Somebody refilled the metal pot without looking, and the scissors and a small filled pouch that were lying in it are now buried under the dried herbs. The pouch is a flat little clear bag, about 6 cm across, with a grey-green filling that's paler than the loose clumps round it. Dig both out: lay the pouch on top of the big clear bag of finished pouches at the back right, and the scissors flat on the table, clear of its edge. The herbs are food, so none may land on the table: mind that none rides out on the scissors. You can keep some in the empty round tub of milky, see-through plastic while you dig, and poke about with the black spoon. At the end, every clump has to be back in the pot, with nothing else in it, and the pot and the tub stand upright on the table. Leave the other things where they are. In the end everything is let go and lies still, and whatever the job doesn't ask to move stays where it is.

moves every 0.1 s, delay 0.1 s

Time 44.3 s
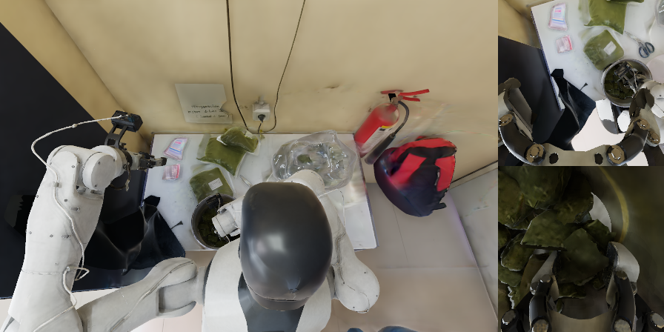C566 R483787309496597523584491553054e542668305 L423673334510585552598502479120e410635223

R499478499
R498470498500498500490
R494469497499493502490
R493472495499489502490
R492482491498482503490
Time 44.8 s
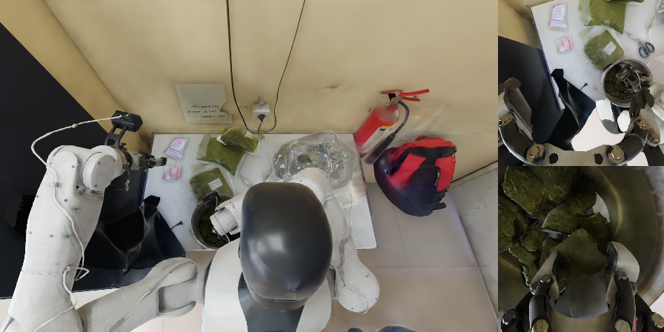C566 R481774307492597521580493560054e545661303 L423673334510585552598502479120e410635223

R490491488498476504490
R492497487498474503490
R492500487497473503490
R491500488497473503490e509507509
R492501488497473503490e511512513
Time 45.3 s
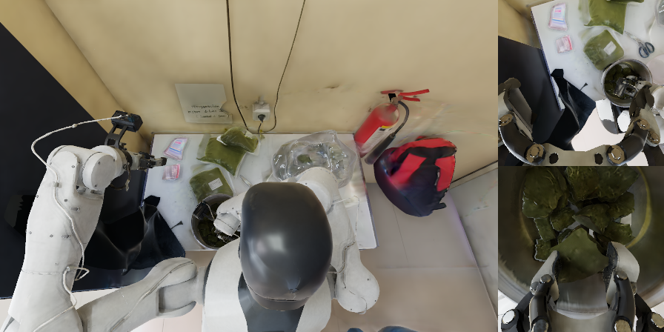C566 R476772301478597510542501591054e547657302 L423673334510585552598502479120e410635223

R489501483495473504490
R489501485496473504490
R489501488497474504490e504513509
R490502487497474504490e504518512
R490505485496476504490
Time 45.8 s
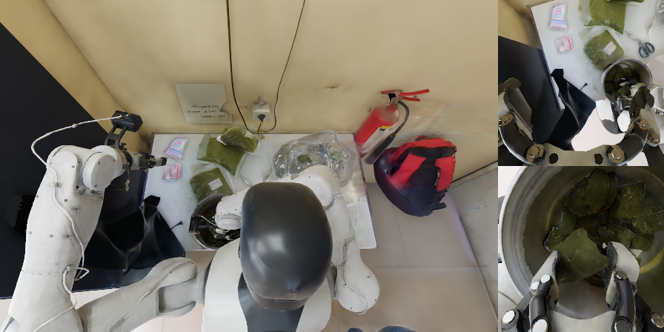C566 R470772293471595489493509599054e549663306 L423673334510585552598502479120e410635223

R491509487497479503490
R495516491498486502490e497525509
R497521493499491501490e500530512
R499519493498496501490
R500515495
